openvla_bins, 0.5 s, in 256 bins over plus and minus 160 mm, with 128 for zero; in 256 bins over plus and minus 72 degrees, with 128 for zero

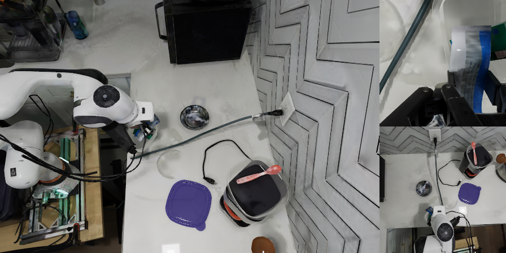R -181 6 994, 14 27 95, -74 -62 28, 37. Camera 1006, -1 -46 -89

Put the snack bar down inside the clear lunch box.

125 131 133 129 127 124 0
